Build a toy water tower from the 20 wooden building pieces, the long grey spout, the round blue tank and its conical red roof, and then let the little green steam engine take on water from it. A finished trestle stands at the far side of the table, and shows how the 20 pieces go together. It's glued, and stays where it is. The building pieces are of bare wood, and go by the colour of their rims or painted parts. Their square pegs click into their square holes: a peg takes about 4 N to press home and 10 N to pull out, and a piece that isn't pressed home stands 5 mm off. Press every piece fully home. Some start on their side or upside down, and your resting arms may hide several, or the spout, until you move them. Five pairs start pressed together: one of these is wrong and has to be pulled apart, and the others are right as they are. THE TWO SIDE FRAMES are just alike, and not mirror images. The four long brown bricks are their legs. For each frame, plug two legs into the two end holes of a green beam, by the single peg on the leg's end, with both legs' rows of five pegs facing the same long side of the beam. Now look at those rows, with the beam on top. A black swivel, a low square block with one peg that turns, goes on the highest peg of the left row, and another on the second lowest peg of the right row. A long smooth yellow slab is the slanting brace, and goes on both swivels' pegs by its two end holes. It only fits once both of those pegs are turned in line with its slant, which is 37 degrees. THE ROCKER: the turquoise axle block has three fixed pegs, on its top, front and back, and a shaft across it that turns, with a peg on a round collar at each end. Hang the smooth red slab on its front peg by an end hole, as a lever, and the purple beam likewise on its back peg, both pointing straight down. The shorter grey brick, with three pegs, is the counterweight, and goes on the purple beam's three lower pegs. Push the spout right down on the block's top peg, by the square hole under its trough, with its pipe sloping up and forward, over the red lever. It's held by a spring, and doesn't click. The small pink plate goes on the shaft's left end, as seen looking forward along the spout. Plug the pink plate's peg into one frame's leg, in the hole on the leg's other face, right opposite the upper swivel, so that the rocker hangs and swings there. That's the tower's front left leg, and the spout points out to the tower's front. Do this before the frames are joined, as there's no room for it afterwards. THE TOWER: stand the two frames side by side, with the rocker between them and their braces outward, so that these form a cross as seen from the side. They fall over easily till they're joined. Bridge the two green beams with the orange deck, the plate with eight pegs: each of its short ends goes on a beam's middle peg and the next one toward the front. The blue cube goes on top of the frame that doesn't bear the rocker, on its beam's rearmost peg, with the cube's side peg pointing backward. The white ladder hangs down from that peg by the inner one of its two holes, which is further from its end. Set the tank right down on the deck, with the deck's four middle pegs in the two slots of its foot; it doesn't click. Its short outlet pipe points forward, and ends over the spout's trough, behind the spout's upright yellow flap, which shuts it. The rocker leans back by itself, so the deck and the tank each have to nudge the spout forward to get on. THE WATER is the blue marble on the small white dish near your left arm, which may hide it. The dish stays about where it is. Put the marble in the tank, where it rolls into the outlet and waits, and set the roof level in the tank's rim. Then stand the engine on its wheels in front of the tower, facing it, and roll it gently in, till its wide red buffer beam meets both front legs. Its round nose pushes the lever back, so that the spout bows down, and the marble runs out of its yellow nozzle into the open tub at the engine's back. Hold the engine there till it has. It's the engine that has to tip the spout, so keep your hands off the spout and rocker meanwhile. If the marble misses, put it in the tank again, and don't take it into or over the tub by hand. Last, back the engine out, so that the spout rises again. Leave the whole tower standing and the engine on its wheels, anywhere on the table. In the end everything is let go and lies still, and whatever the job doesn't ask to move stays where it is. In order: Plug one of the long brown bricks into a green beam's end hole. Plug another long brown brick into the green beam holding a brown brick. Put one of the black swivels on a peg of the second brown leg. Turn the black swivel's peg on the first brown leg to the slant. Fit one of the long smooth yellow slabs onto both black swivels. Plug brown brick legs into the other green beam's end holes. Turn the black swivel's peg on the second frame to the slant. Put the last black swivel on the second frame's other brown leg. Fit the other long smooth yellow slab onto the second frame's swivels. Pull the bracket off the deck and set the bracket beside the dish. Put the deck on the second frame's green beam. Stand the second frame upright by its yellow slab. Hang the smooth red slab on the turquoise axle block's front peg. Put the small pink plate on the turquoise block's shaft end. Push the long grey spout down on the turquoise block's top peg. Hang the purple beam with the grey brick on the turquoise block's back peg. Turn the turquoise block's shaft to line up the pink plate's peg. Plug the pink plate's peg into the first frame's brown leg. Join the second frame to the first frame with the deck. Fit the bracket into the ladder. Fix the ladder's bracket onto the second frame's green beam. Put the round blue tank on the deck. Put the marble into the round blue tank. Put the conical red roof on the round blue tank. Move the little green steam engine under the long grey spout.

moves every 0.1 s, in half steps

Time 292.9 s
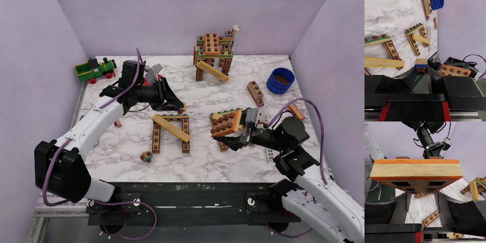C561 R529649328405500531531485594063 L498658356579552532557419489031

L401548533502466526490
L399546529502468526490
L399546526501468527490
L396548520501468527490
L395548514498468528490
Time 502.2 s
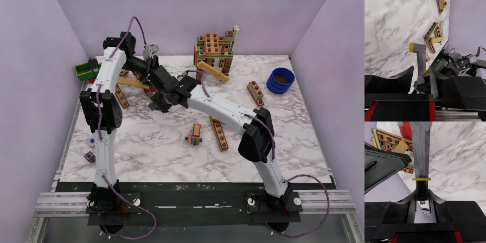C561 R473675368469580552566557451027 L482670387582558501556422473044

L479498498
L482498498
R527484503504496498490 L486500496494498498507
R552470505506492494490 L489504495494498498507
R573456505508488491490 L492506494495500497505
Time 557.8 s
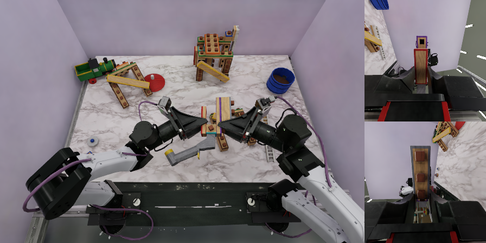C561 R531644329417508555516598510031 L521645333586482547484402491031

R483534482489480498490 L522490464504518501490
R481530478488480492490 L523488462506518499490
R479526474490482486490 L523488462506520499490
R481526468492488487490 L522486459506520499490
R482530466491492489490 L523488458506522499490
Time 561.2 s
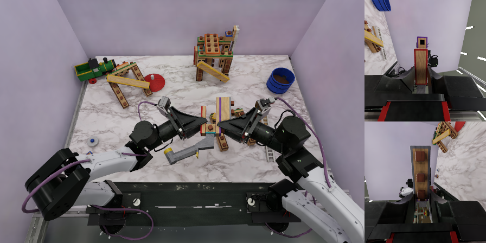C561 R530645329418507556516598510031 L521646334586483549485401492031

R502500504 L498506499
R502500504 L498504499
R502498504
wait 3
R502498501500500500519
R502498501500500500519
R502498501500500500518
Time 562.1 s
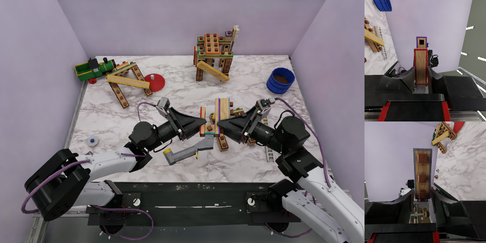C561 R531645330418508557516598510047 L520646334586484549485401492031

R499498497
R497496493 L502496501
R496496492500494500500 L503496499
R497496491500494500500 L502496501
R496496492 L502496501
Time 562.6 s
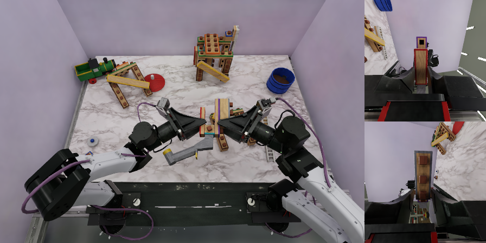C561 R531645330419508558517598510049 L520647333586484549486401493031

R497494493 L502496501
R498494496 L502496501
R499494497 L502496501
R500492500 L502496501
R500492500 L502496501
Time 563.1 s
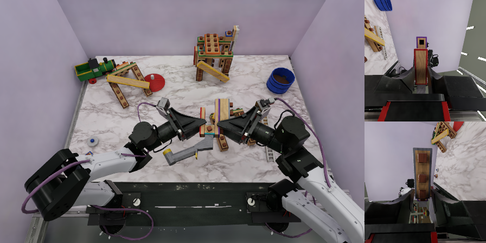C561 R531646329418509556517598509049 L520647333586484549486401493031

R502492501 L502496501
R502492501 L502496501
R501494503 L502496501
R499496502 L502496501
L502496501
L502496501
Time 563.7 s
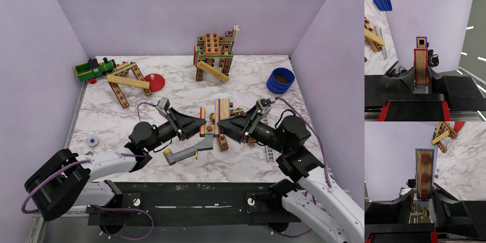C561 R531645329418508557516598510049 L520647333586484549486401493031

hold
hold
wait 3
R511498498 L500500500
R522498496 L500498500
R530500491
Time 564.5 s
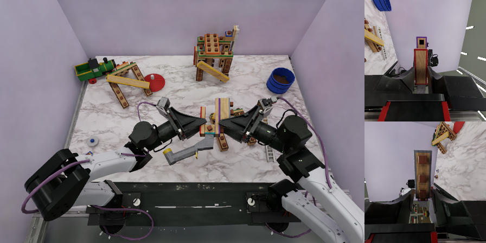C561 R533644330419507558516598510049 L520646334586483549485401492031

R533500483
R527504477
R525510476495494497500
R524512475492494497500
R525512476492494497500
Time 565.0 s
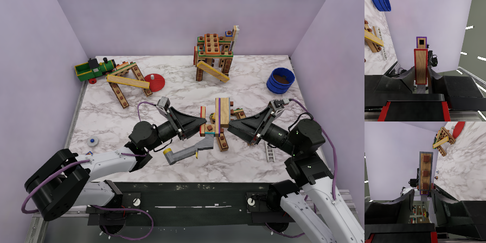C561 R539642328420505560516598512049 L520646334586483549485401492031

R516512479492494497481 L496520524498488503490
R507510483494492498481 L493540546496476509490
R497510486496492499486 L492552559495470511490
R495508489496494499500 L487566570493464514490
R496508492496496499500 L481570576494460516490
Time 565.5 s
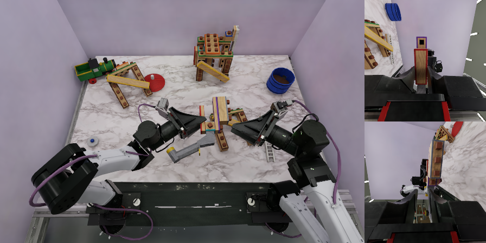C561 R541642327419506559516598512031 L520652339582489556491401494031

R497508493 L478558569497462515490
R492498512486500496500 L473558569497460515490
R487486530475504491500 L470560567499458516490
R485482538473506490500 L470554559500464514490
R484492549468510486500 L466560559498462518490
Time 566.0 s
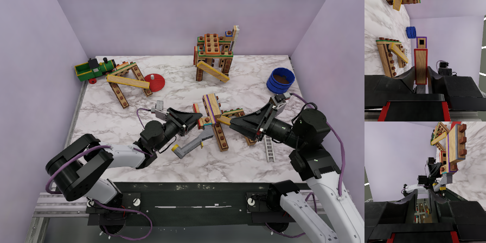C561 R539638329419514557519598503031 L517666351567502574506400497031

R486508553464514481500 L460560557499460519490
R490512548468512483500 L461550551502464516490
R486514553467514478500 L460556550501464517490
R485522555463514473500 L457556546499466519490
R480524556459514468500 L464536536501474513490
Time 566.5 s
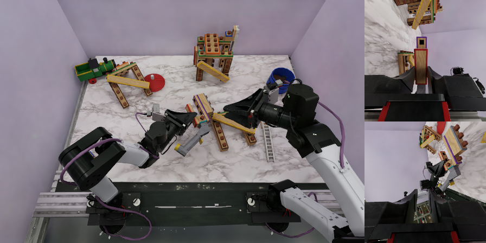C561 R535637340425535556530594482031 L512678358552511585518402501031

R480526556461514465500 L472518524503482507490
R481544550459512461500 L483502515503488502490
R483554544459512456500 L489498509503492499490
R485560538461510455500 L490500508501494498490
R486566532462508453500 L492500504
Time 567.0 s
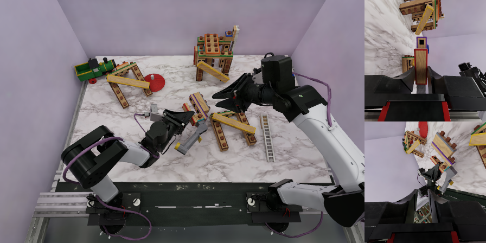C561 R529640350435558549546581463031 L510679360547511587521402501031

R489570524466506451500 L493502503
R492572519467506449500 L493504503
R493574510468504447500 L494506501
R497574508469502446500 L496506499
R502576501470500444500 L498504499
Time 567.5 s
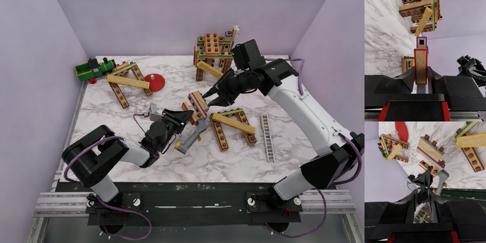C561 R522649356455582535566557450031 L509678361546510588520402501031

R504576498473498443500 L499504497
R508578488473496443500 L499506497
R513574484474496442500 L499506497
R518558483479498455500 L499506497
R522554481484498463500 L499504497
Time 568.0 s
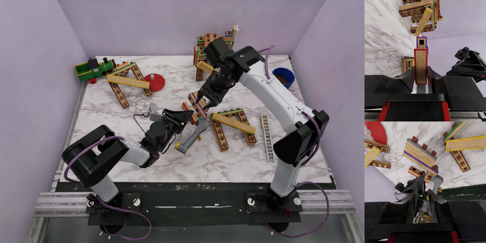C561 R519660358477595522579532448031 L509678361546510588520402501031

R525548481488500471500 L499506497
R520542484492500476500 L499506497
R512542489493500478500 L499504497
R511542491493500478500 L499504497
R511544491492500480500 L499504497
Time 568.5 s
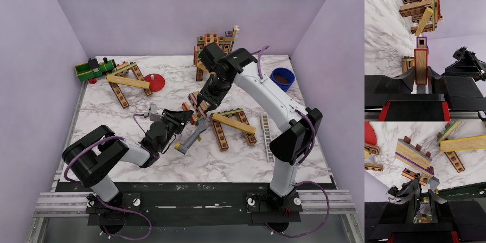C561 R520664356484597520582524448031 L509679361546510588520402501031

R511542491492500480500
R511538491493500481500
R512534489495500482500
R514528490494500484500
R514524490494502487500
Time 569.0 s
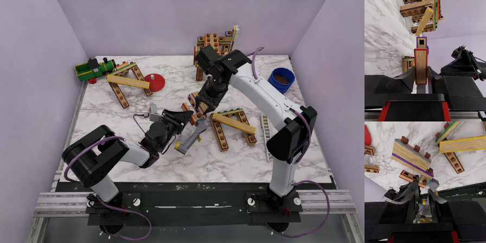C561 R519667356487597519583521449031 L509679361546510588520402501031

R516524491494502487500
R516522491494502487500
R516522491494502487500
R514520490494502487500
R511516491497500491500
R507510493496500495500
